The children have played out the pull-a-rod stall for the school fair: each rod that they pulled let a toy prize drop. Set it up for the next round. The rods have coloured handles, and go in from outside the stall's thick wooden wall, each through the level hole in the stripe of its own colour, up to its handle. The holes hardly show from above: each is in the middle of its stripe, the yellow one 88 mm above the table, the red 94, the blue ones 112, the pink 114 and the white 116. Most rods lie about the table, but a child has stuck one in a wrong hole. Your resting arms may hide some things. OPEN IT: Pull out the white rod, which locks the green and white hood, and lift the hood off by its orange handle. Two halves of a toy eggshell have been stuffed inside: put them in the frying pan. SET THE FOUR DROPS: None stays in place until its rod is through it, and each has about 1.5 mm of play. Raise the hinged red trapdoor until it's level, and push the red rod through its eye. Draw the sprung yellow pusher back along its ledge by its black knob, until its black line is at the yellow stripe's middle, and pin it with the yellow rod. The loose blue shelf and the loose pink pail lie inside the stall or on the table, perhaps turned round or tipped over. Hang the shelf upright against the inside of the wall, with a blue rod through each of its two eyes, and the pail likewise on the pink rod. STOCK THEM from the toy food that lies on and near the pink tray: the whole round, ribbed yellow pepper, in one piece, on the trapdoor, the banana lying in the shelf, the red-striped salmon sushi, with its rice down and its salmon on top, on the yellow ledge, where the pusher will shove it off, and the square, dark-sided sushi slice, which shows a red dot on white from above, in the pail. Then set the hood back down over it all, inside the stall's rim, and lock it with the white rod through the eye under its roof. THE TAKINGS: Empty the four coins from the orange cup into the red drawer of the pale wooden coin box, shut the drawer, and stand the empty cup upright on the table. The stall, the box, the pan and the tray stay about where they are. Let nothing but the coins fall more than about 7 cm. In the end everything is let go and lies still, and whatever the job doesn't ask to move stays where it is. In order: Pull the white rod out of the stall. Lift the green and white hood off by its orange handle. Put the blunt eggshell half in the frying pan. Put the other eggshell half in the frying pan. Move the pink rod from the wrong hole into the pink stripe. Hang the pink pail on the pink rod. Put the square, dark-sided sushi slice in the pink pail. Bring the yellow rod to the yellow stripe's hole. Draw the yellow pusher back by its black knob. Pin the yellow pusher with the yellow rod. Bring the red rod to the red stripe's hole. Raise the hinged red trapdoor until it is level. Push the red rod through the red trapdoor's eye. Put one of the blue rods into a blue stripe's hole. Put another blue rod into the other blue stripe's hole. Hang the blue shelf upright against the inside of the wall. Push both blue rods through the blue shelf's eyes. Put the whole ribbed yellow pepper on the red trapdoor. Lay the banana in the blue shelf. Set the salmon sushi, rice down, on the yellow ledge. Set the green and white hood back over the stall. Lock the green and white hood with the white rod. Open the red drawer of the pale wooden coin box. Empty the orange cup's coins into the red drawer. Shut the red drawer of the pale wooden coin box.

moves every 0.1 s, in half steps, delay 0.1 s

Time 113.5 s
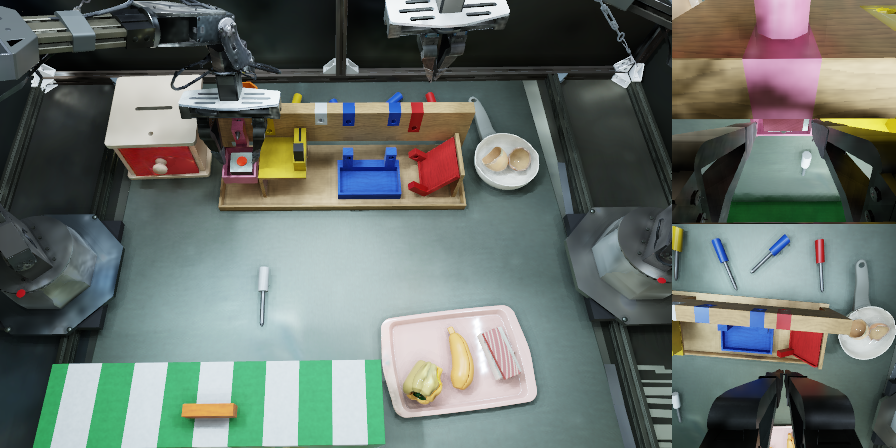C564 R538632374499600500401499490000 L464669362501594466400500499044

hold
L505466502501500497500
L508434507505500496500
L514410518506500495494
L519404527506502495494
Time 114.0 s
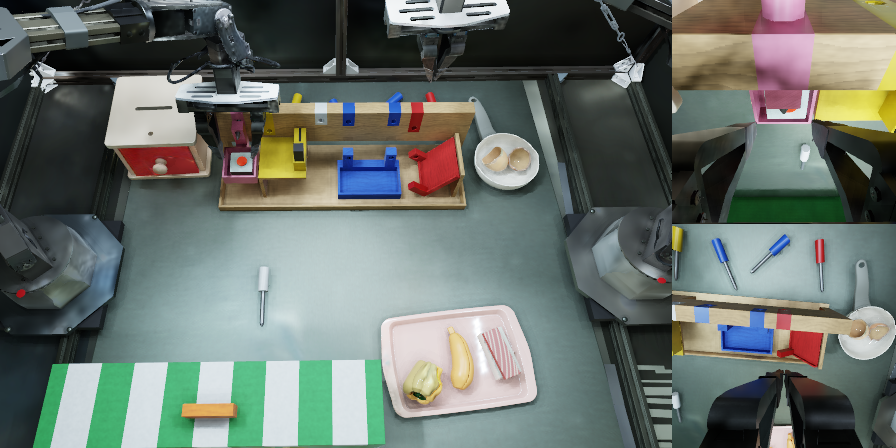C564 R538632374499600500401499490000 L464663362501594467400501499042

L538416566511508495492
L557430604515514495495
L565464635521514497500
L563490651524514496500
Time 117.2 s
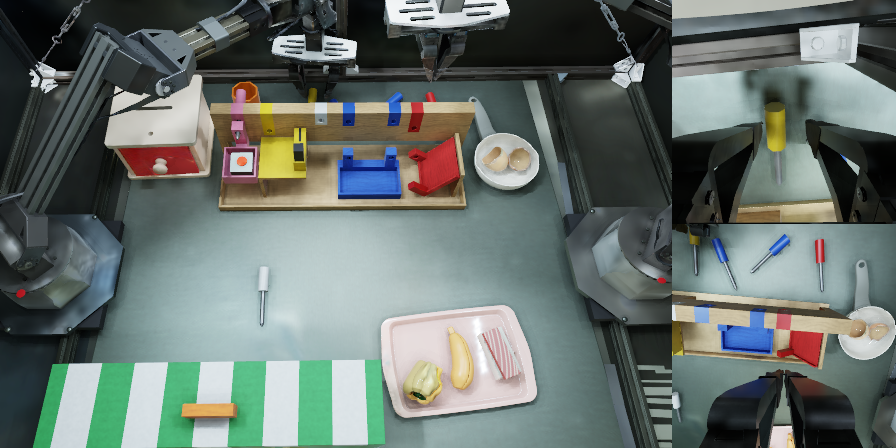C564 R538632374499600500401499490000 L494687413501600495400501507034

L490520511
L487512506
L488512503
L487512501
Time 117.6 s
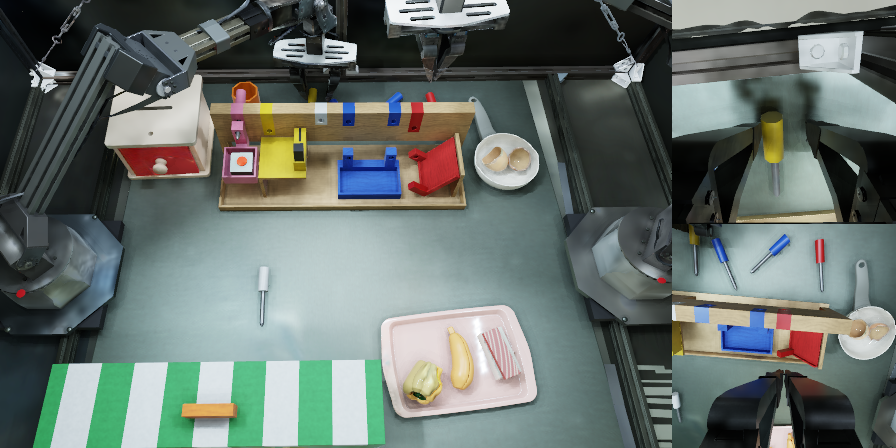C564 R538632374499600500401499490000 L495689414502600496400502507034

L486512504
L487512501
L487512501
L488512503
L488510503
L488512503
L487512501
L487512501
L487512501
L488510503
L488512503
L486512502
L486512502
L490470507500496500500
L494428511502496499500
L490422507500498500500
L490426502498498501500
L493450499
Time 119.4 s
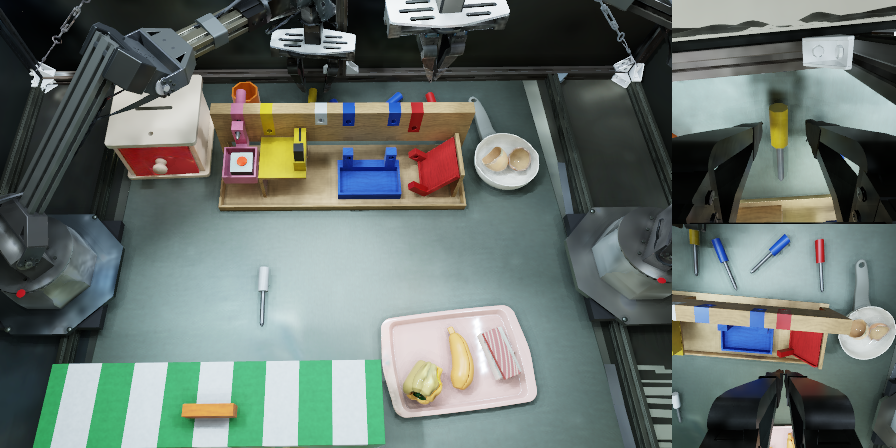C564 R538632374499600500401499490000 L494683414501600495400501507034

L496462502
L501476502
L501478502
L499478503
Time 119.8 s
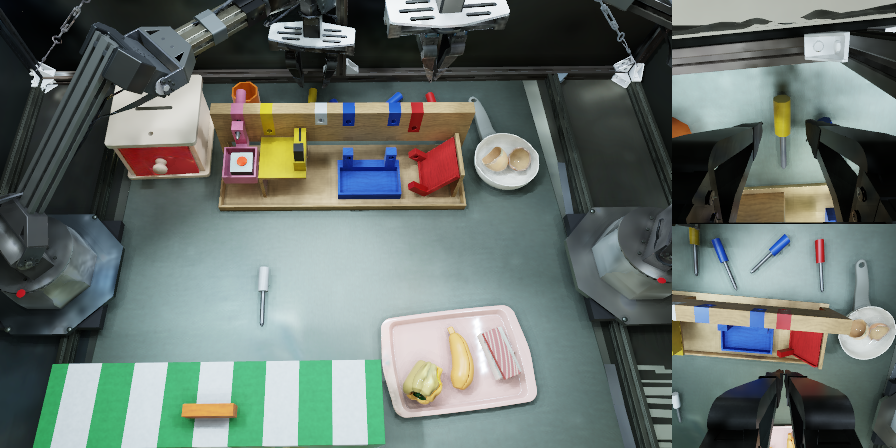C564 R538632374499600500401499490000 L493680414500600494400500507034

L500478504
L501480502
L499484503
L499490503
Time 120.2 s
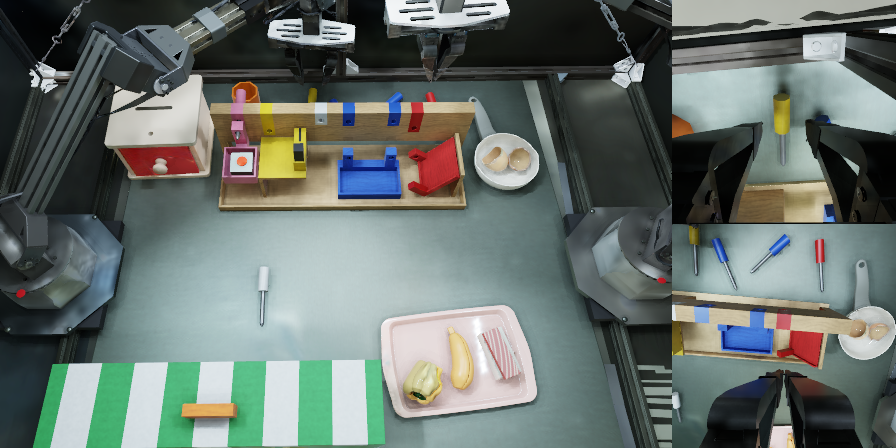C564 R538632374499600500401499490000 L493678414500600494400501507034

L500496500
L500504500
hold
L501504497
hold
hold
L499504498
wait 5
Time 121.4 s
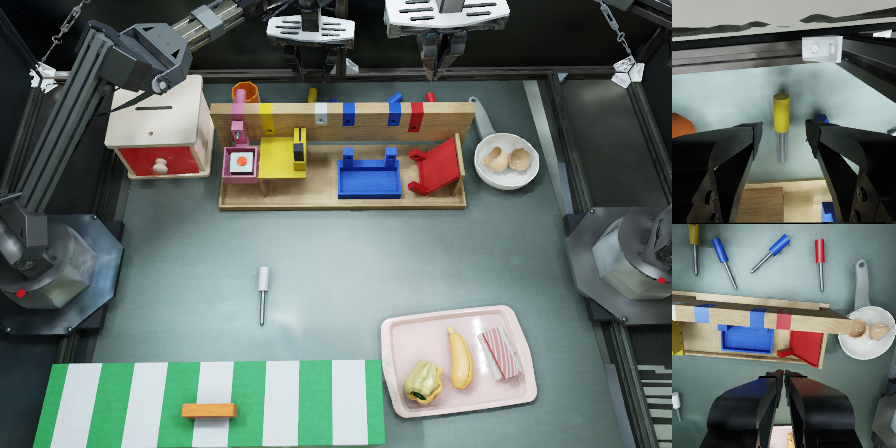C564 R538632374499600500401499490000 L493677415501600495400501506034

hold
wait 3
L498540495499500503500
L494578492496500506500
L497578493
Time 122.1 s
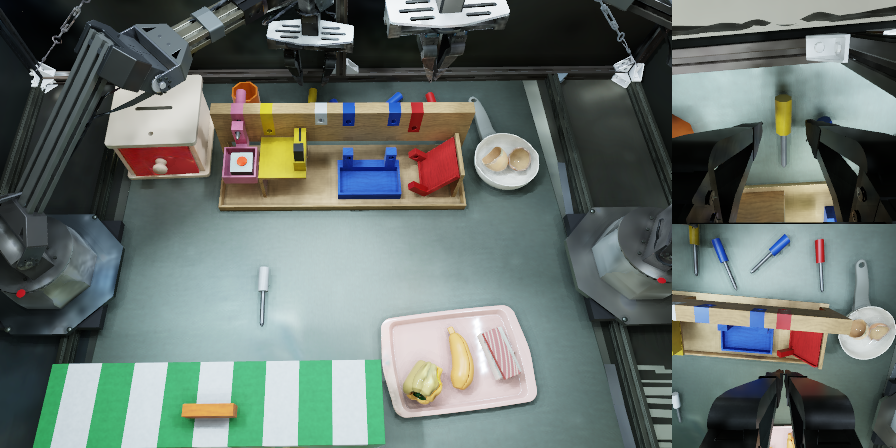C564 R538632374499600500401499490000 L493679414501600494400501506034

L497572493
L502550499500500500500
L506534504501500497500
L505522502
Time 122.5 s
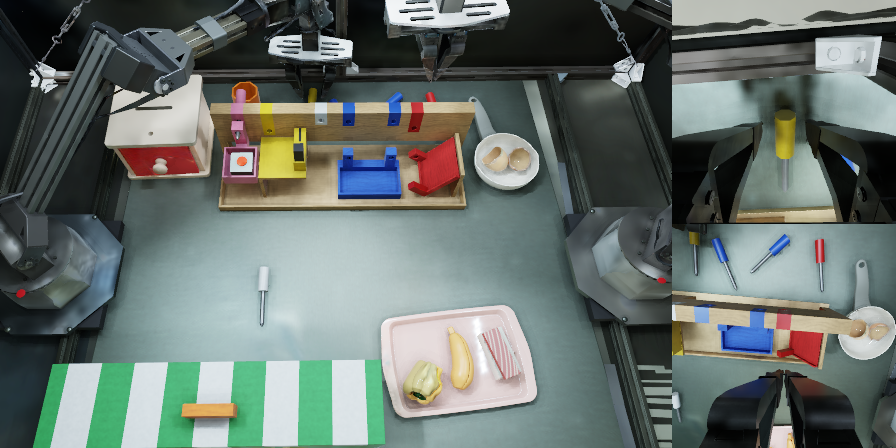C564 R538632374499600500401499490000 L492688414500600495400501505034

L502520499
L498520496
L498520496
L498520496
L498518495
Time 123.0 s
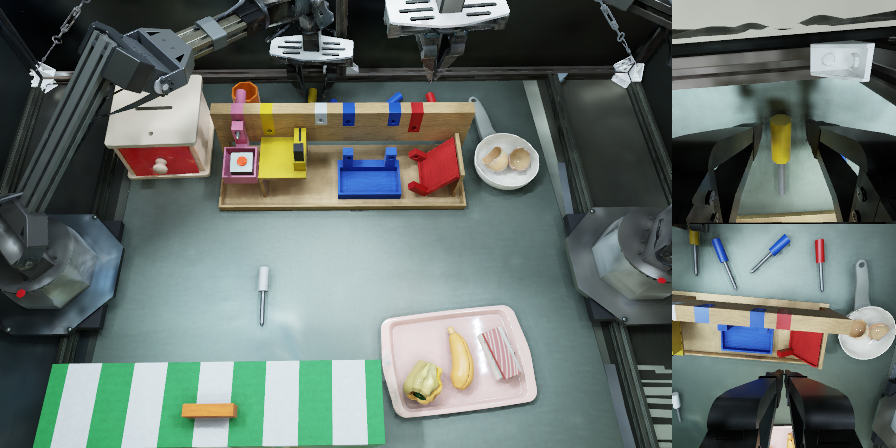C564 R538632374499600500401499490000 L493688415502600496400502505034

L497516497
L500512496
L500510496
L499512498
L499512498
L500512496
L499512498
L499510498
L500512496
L499512498
L499512498
L500510496
L499512498
L503502501500500500500
L506490504
L506492504502500499467
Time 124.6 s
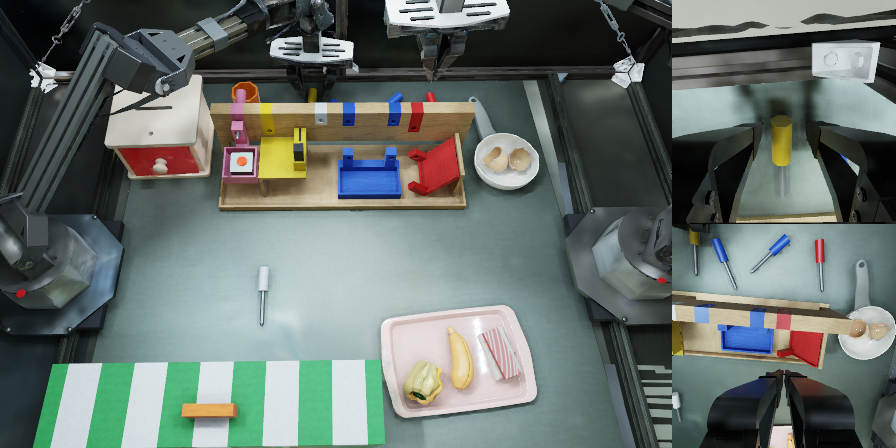C564 R538632374499600500401499490000 L493689415501600496400502505034

L504494505502500499467
L506492504504500498482
L505494502502502499487
L504492505502500499487
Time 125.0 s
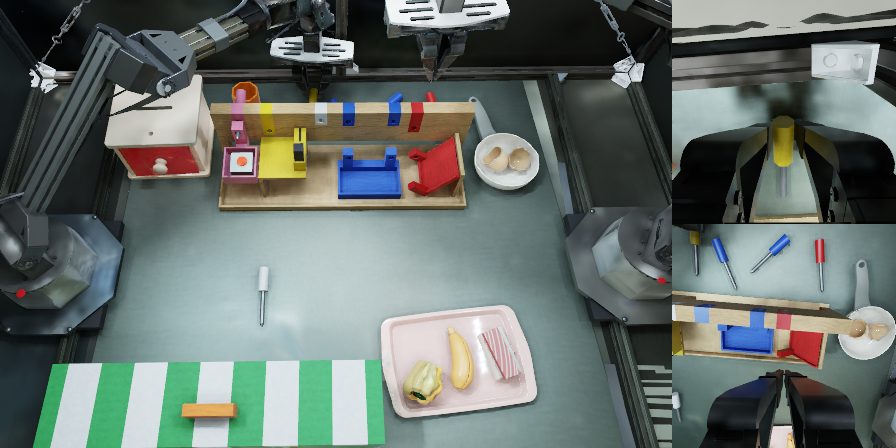C564 R538632374499600500401499490000 L493689415501600495400501505015

L504494505502500499487
R472524495501472508534 L504472489
R444550488502446514534 L505448476502502499490
R415562481508424523524 L474420481498498501490
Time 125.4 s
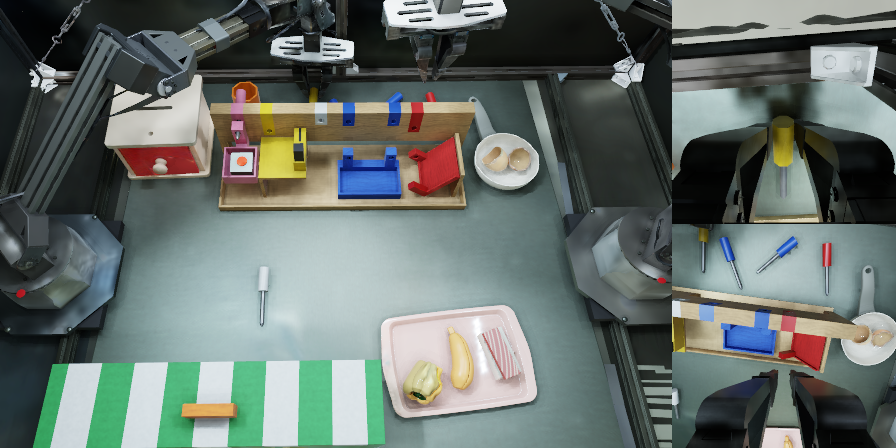C564 R535634374496600501402496480018 L493688415501600495400501505015

R400560473515414528506 L445398494495496504490
R393554467521412532500 L416402503493492508490
R392550465524414533500 L394414513490488511490
R393546462528414533500 L414436504493488508490
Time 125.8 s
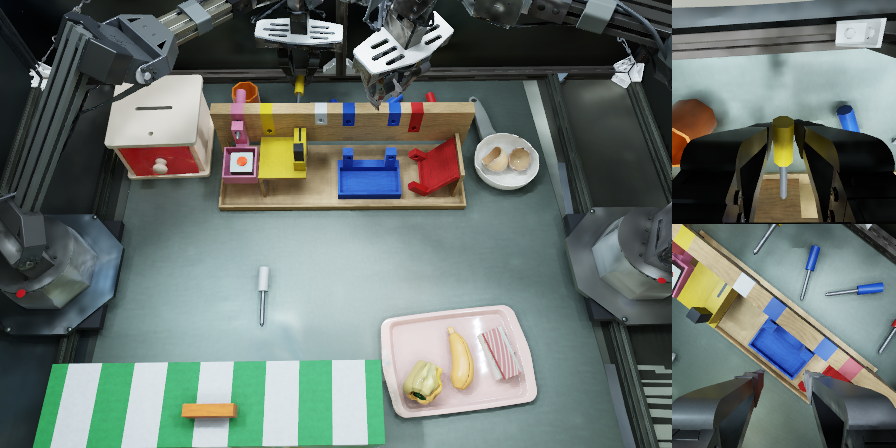C564 R519643371478597504428487432033 L485675413497600492400497503015

R395542462533416534500 L442456489494490507490
R401540459537420534500 L474480472
R404540457542422534500 L493496459496502502490
R417518463538438531500 L498498470
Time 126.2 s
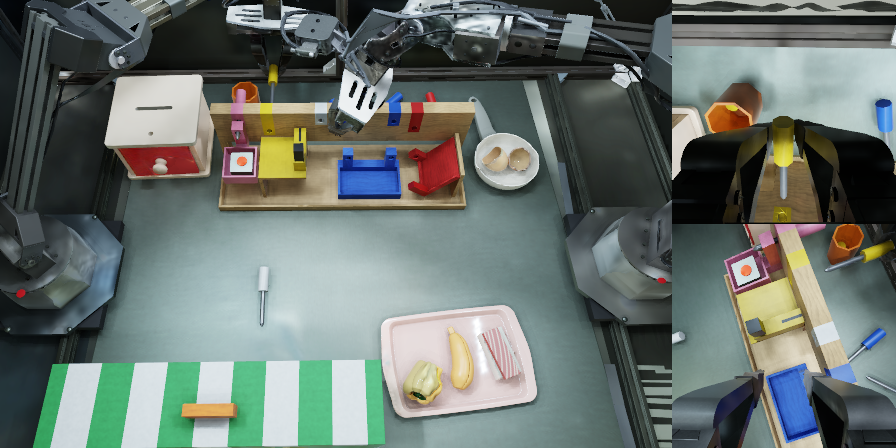C564 R501650365456589507476496403033 L475671411493599487400493498015

R431498469533454529500 L503492481
R459494481519476518500 L500488491
R482494488507490510500 L499486494
R494502492 L500488496
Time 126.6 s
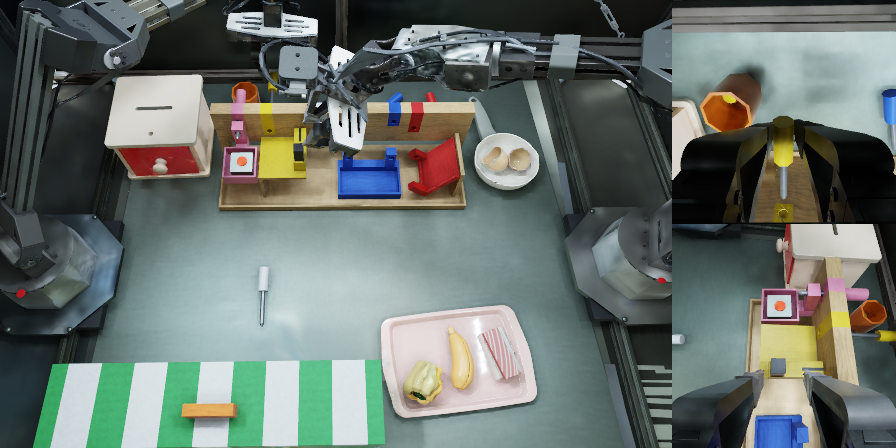C564 R492650362442581509501512401033 L475672409493599487400492499015

R497504493 L501486497
R498502495 L501492497
R499502494 L501494497
R499500494
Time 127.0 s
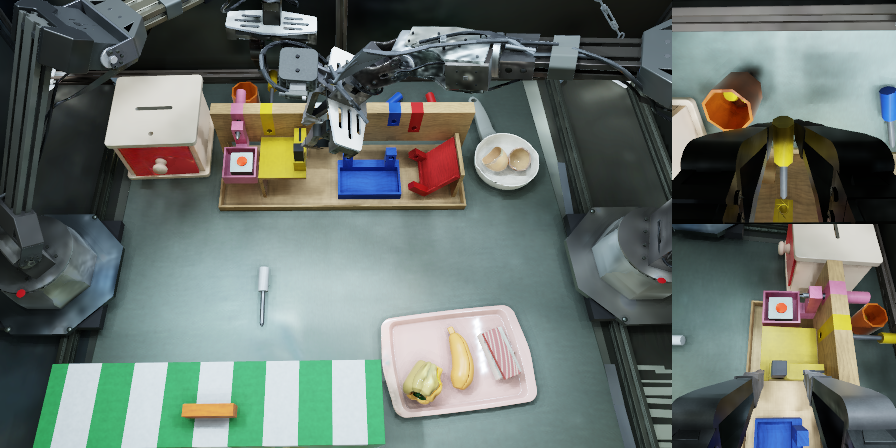C564 R491651361441580508503512401033 L475670408493599487400493499015

R498500496
hold
R498498496
hold
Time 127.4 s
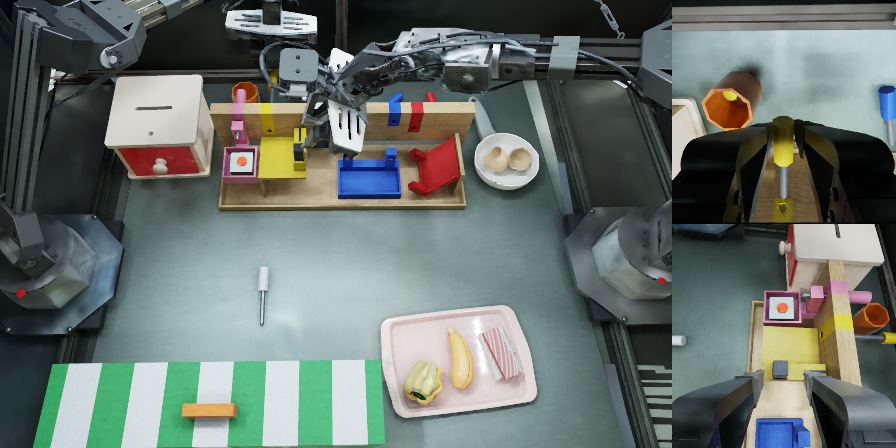C564 R491651361441580508503512401033 L475670408494599487400493499015

hold
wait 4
R494518501 L499500494
R486538502 L500500489
R483552501 L500500485
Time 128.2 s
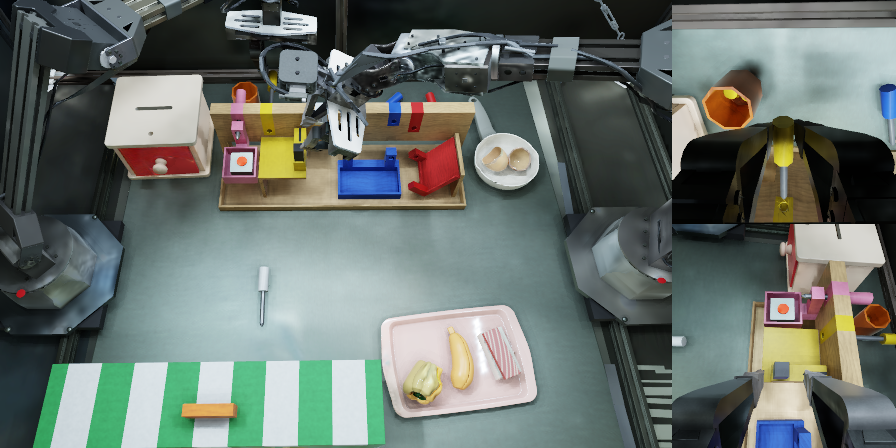C564 R490652361440580508503512401033 L475670408493599487400493499015

R485556500 L502500484
R487548501 L499502487
R487540501 L500502489
R494526501 L500502489
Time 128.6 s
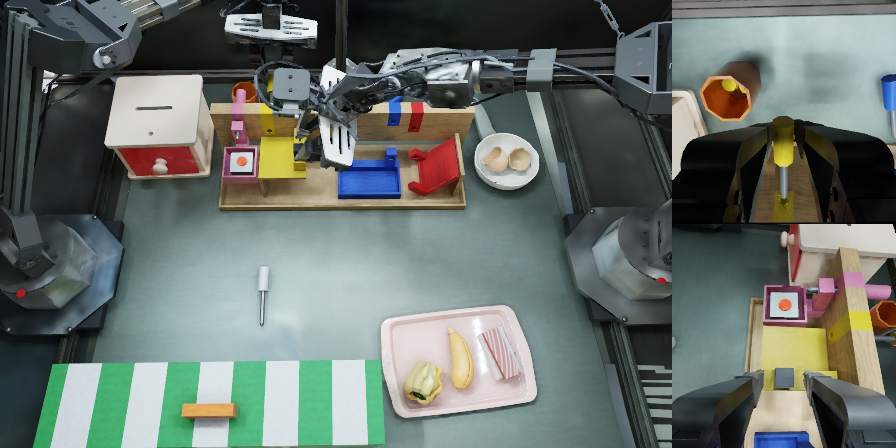C564 R488660361440580508503512401033 L475670405493599487400493500015

R497516499 L500502489
R498508501 L499502487
R500508500 L501502487
R501506502 L500502485
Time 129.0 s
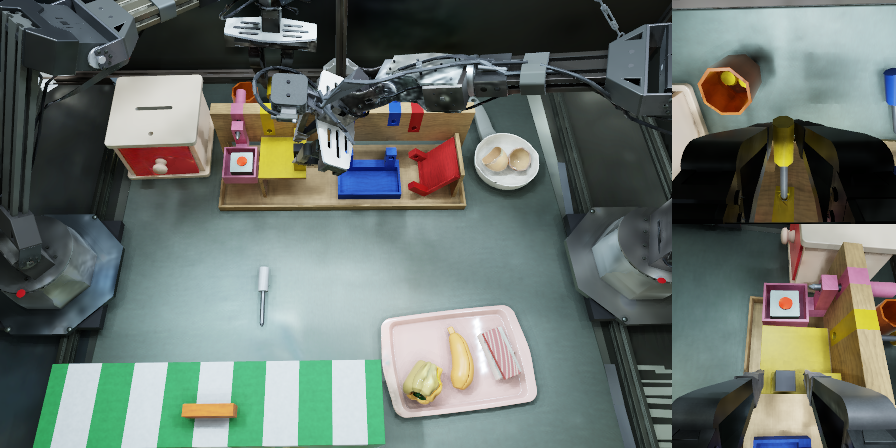C564 R487662361440580508503512401033 L475670403493599487400493500015

R501504502 L499502483
L500502489
L500502496
L499504498
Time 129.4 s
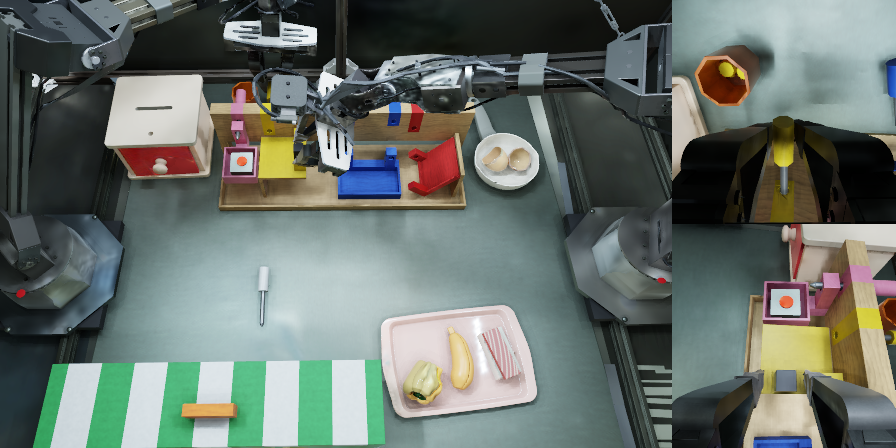C564 R487662361441580508503512401033 L475670401493599487400493500015

L497504499
hold
hold
hold
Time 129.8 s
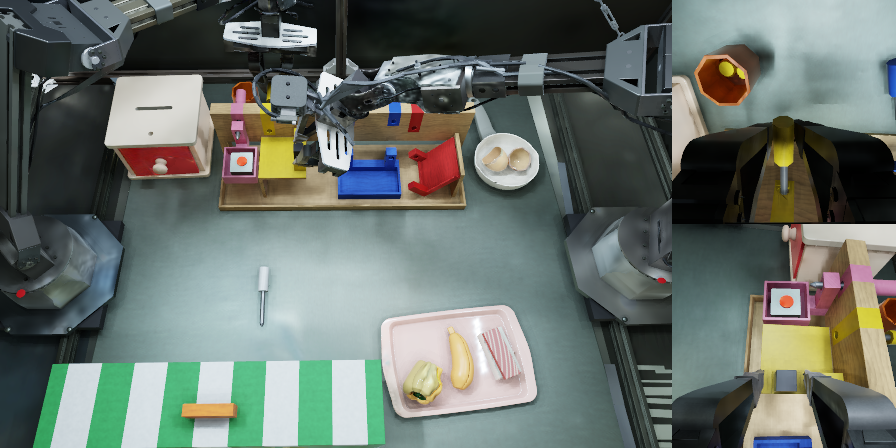C564 R487662361441580508503512401033 L475670401493599487400493500015

R501500502500502500467
R500502500500502500467
R501500502500502500480
R499500498500500500483
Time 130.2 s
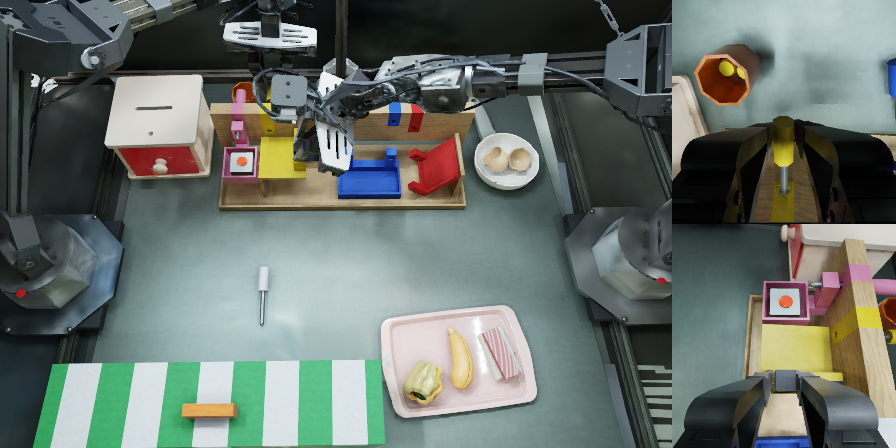C564 R487662361441580508502512401018 L475670401493599487400493499015

R499500498500500500483
R499500498500500500483
R480494500
R462486504502502504490
R452486500
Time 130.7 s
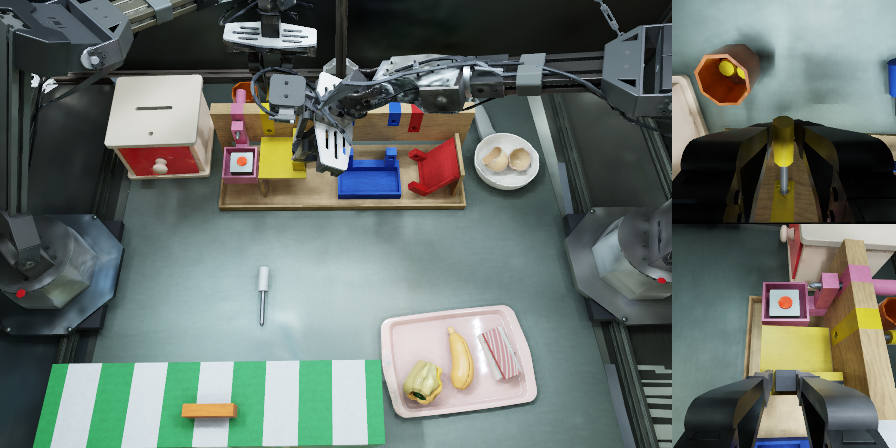C564 R486662361441580508502511401018 L475670401493599487400493499015

R448486501
R448486501
R448486501
R459492501501498502490
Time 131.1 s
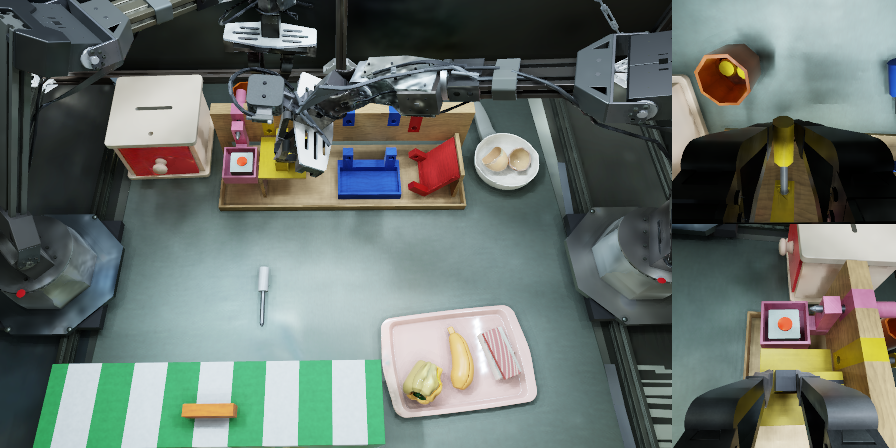C564 R478662361441580508501511401018 L475670401493599487400493499015

R469496499500496500490
R481496497
R489500500
R493498499
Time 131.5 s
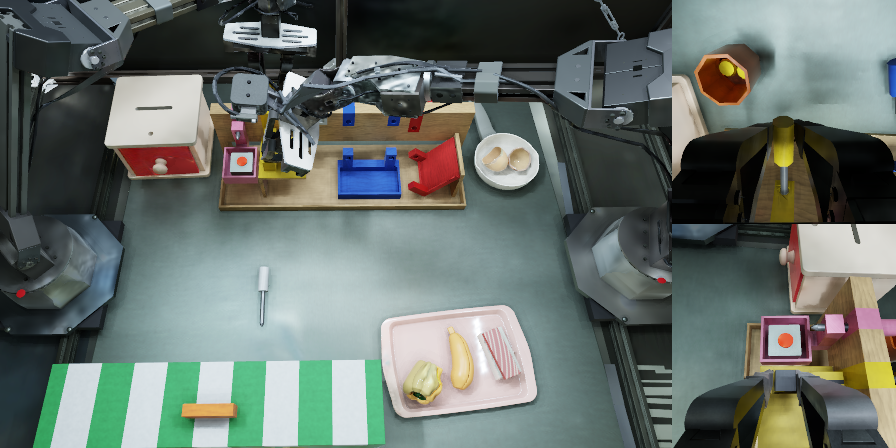C564 R474662361441580508501510401017 L475670401493599487400493499015

R494496501
R495498498
R496496500
R497496497
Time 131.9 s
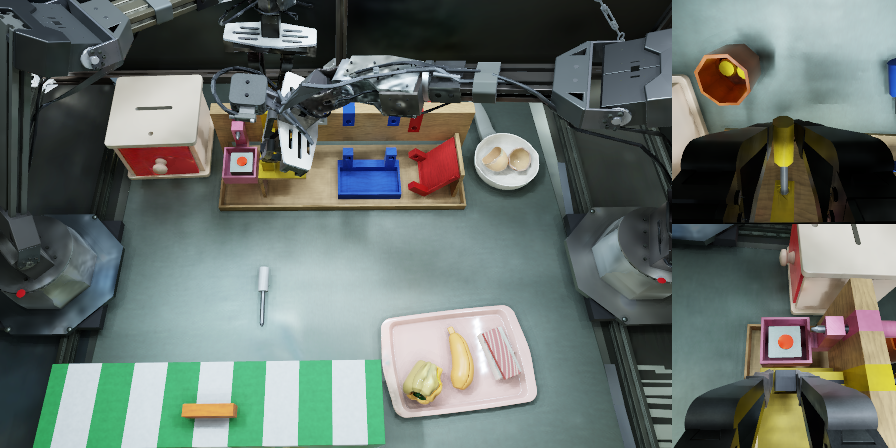C564 R474662361441580507501510401017 L475670401493599487400493499015

R497496499
hold
hold
L500500496
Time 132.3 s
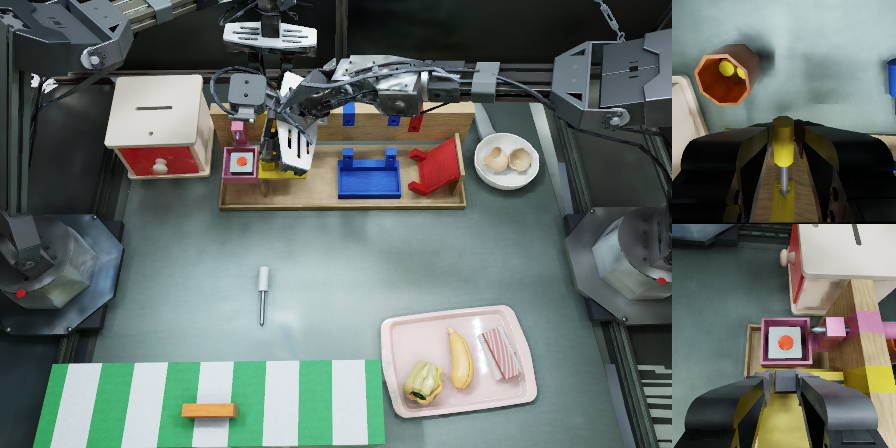C564 R474662361441580507501510401017 L475670401493599487400493499015

R497496499 L500500491
L501500487
L503496483
L503498481
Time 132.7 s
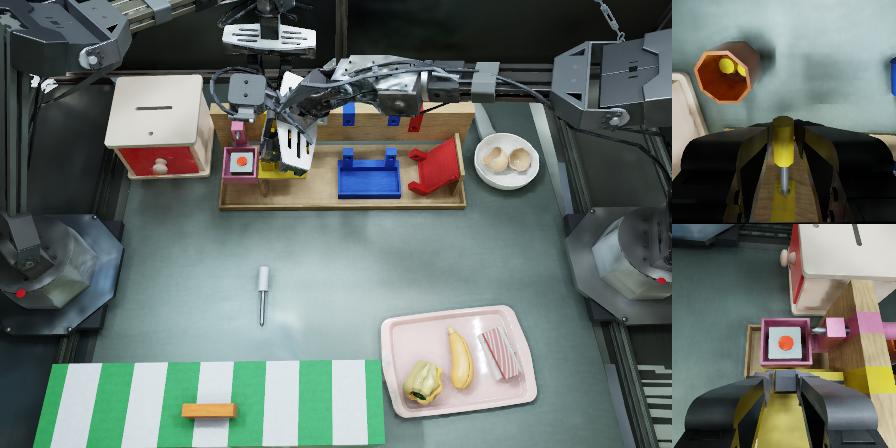C564 R474662361441580507502510401017 L475670400493599487400493499015

L504496480
L504496480
L503496483
L503496483
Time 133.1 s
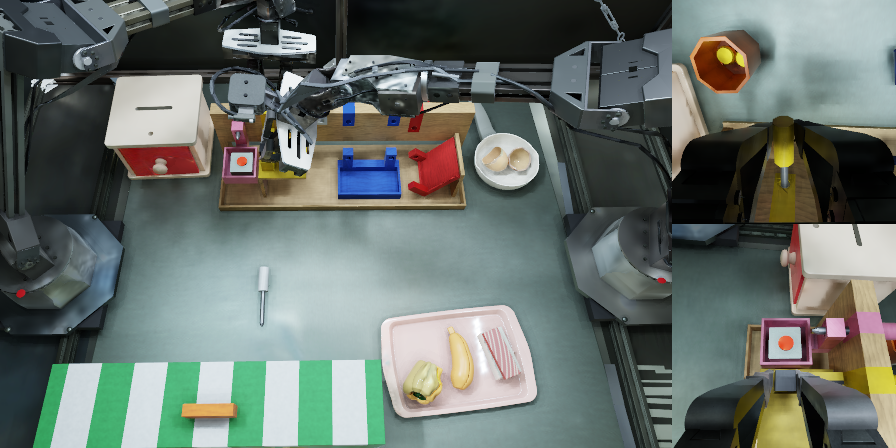C564 R474662361441580507502510401017 L475670398493599487400493499015

L503496483
L503496488
L502496490
L502496495
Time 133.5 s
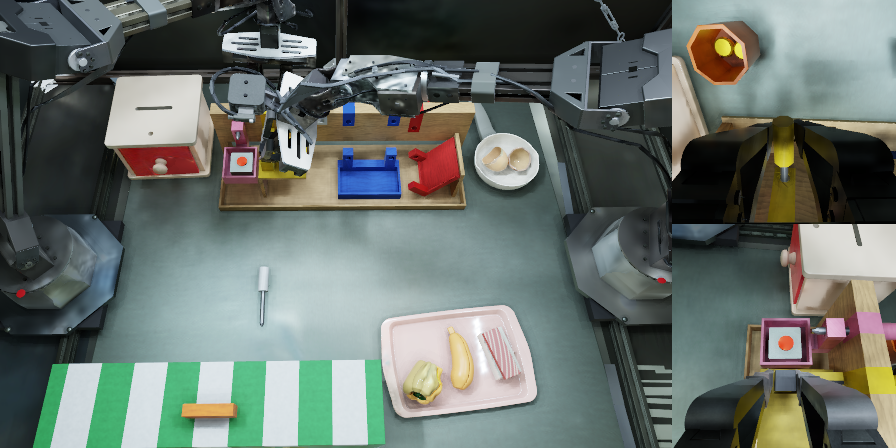C564 R474662361441580507502510401017 L475670395493599487400493499015

L503496497
L501496497
L501496497
L503496497
L502496499
L503496497
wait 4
R500500500500500500517 L502498499500500500514
R501500502500502500517 L503498501500500500510
R500500500498504501514 L502500499500500500507
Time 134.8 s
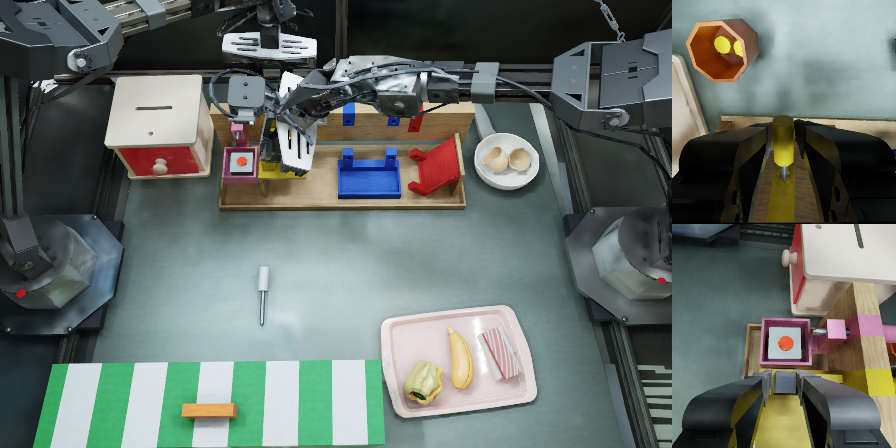C564 R473662361441580508504513401025 L475670395493599487400493499020

R503500501495506502500 L497504503
R503500501494506501500 L496502506
R503500503496506500500 L496502506
R506502504 L498502505
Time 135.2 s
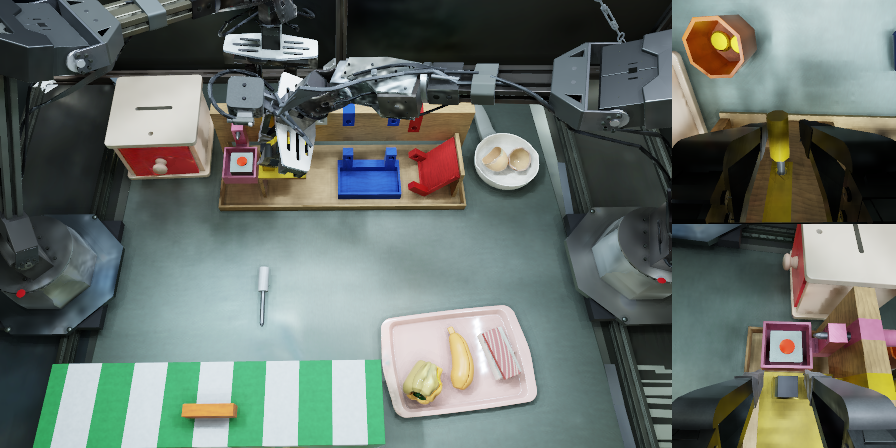C564 R473662361440580508503512401033 L476670394493599487400493500024

R505502502 L498502505
R505504502 L498502505
R513470505 L493510538
R522434510499502503500 L488520571501498502500
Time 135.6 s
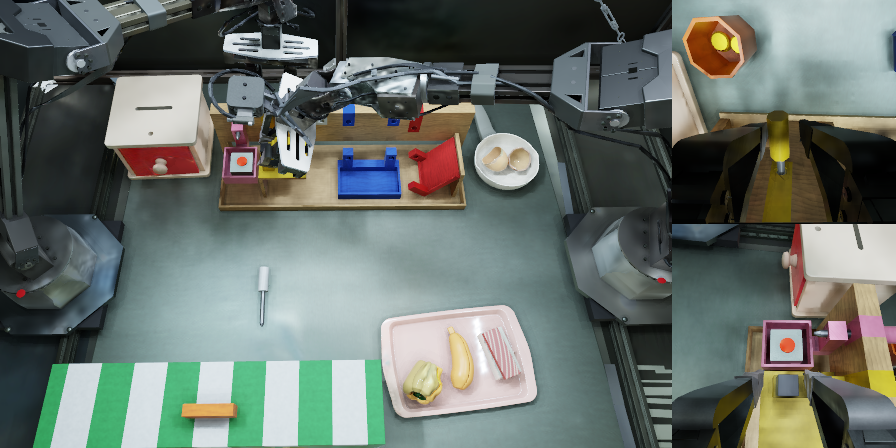C564 R473662360441580508503511401033 L476669395494599487400494500024

R523424503 L469528569
R521426497501500502500 L456528548497498503500
R515458493 L474510505
R506476495 L497498473500504500500
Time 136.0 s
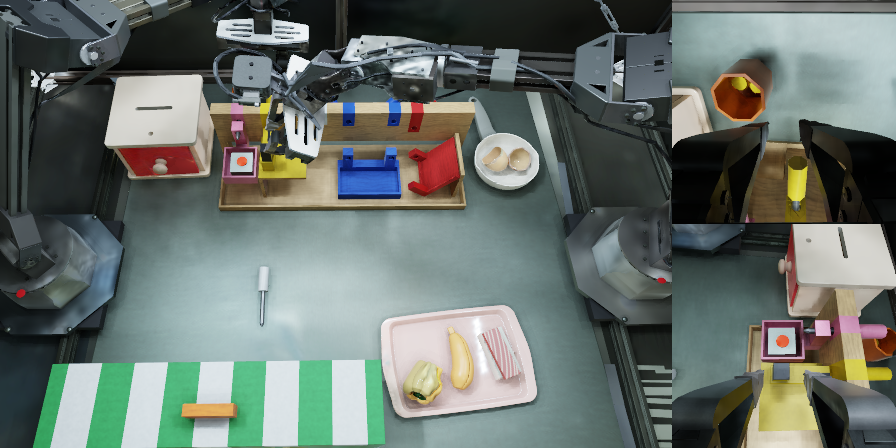C564 R477654361442581508502511401033 L471672405493599487400493497024

R498478496 L504496459
R497476497 L507490457
R495476498 L505492463
R497478497 L502496466
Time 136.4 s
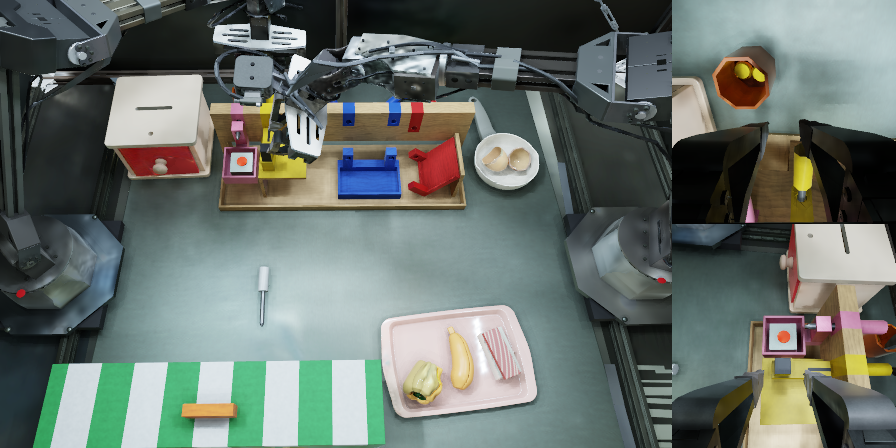C564 R478654361443582507502511401033 L471671401493599488400493499024

R495478498 L502496464
R497484497 L503496463
R497492499 L506498469
R497496497 L506500475
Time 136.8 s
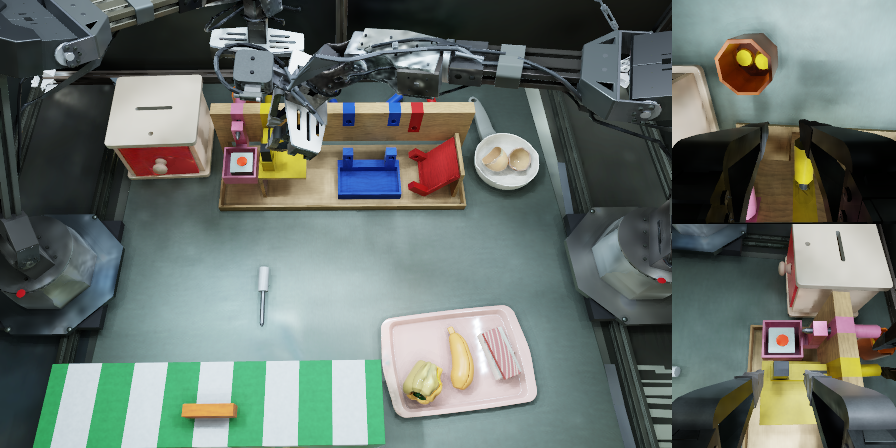C564 R478651361442581508502511401033 L470670398494599489400493498024

R498498496 L506502480
L504504485
L504502485
L504502485
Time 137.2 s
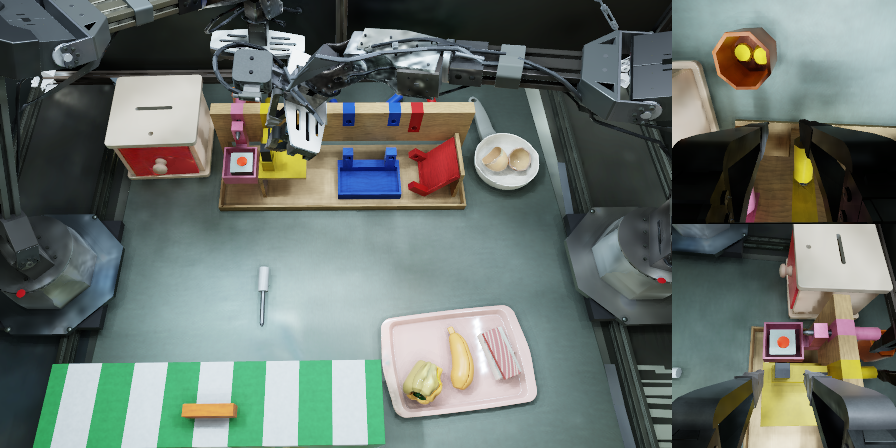C564 R477651360441581508502511401033 L470670397493599489400493498024

L504502485
L503502492
hold
hold
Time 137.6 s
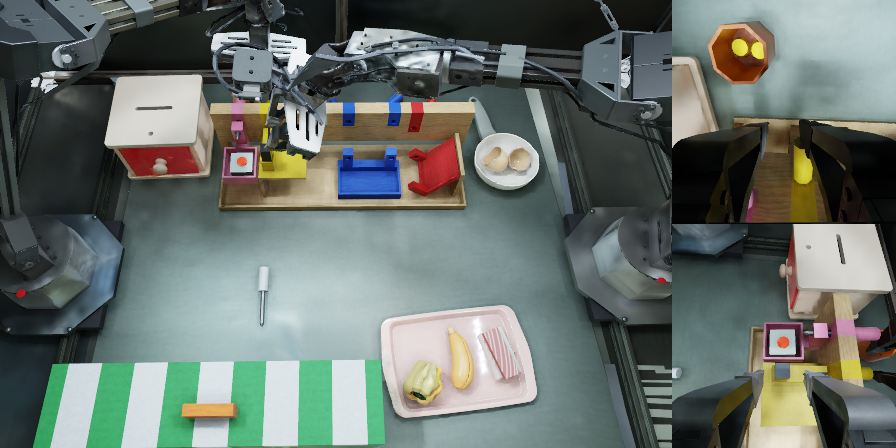C564 R477651360441580508502511401033 L471670395493599488400493499024

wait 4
L496482521
L494460544500498500500
L497444543
L499438538500498500500
R520484535493512494500 L497462528
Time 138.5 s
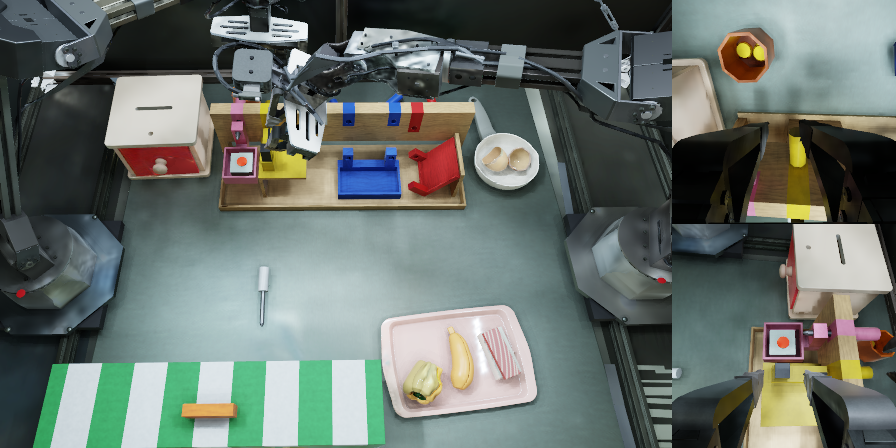C564 R477651360441580508502511401033 L472662398493599487400493499024

R545470572485526487500 L496486521
R569444605481542482500 L494502520
R585430622478550481500 L492506521
R596424611480550480500 L494506520
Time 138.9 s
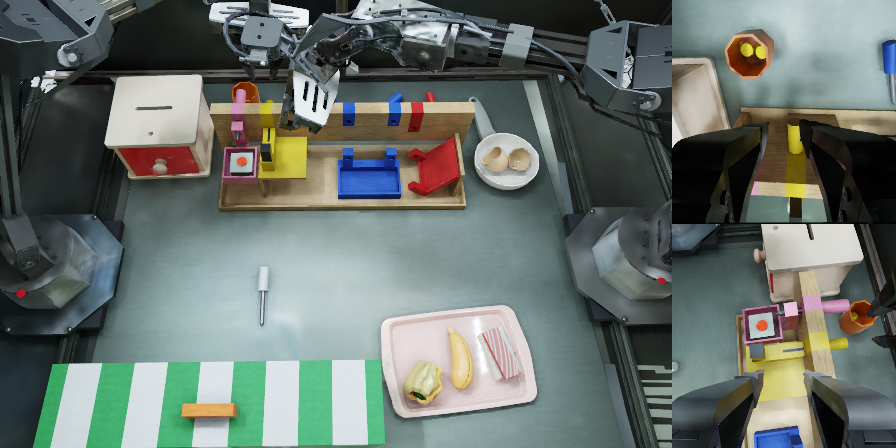C564 R485646370450586509486502401033 L472658398493599487400493500024

R602424601480548480500 L494506520
R611426586479548479500 L492504517
R616424582480550480500 L492502512
R624426571482552480500 L497502508
